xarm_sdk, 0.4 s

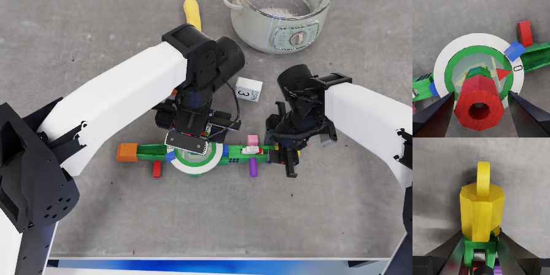R 327 -137 25, -2 26 -97, -100 -4 1, 30. L 321 24 107, 0 1 -100, 24 97 1, 54. Camera 4 -1 706, 46 0 -89, 3 -100 2
right.set_servo_cartesian([326.7, -137.4, 24.7, 179.4, 15.2, -87.9])
right.set_gripper_position(288)
left.set_servo_cartesian([320.8, 23.9, 107.5, 179.2, -0.1, 166.0])
left.set_gripper_position(520)

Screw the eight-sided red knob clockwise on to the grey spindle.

right.set_servo_cartesian([326.6, -137.5, 24.7, 179.3, 15.2, -88.1])
right.set_gripper_position(0)
left.set_servo_cartesian([321.4, 23.2, 110.2, 180.2, 0.0, 220.8])
left.set_gripper_position(525)
